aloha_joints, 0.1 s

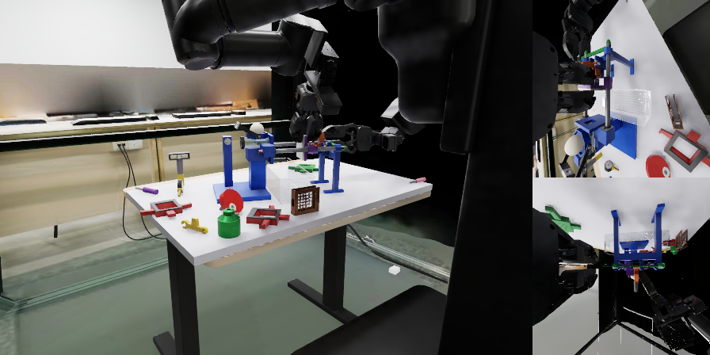R joints 123 -118 -80 -89 43 -21 -47, 418 -116 132, 40 92 0, 1 0 100, 12. L joints -71 48 -89 -138 -55 -20 -80, 340 36 160, 46 -19 -87, 38 93 -1, 13. Camera -407 690 313, 79 -55 -26, -57 -82 0
[-1.238, 0.834, -1.553, -2.401, -0.955, -0.343, -1.395, 0.15, 2.146, -2.060, -1.401, -1.549, 0.745, -0.366, -0.823, 0.14]

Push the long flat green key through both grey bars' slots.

[-1.238, 0.834, -1.553, -2.401, -0.955, -0.343, -1.395, 0.00, 2.150, -2.055, -1.399, -1.561, 0.747, -0.360, -0.820, 0.00]
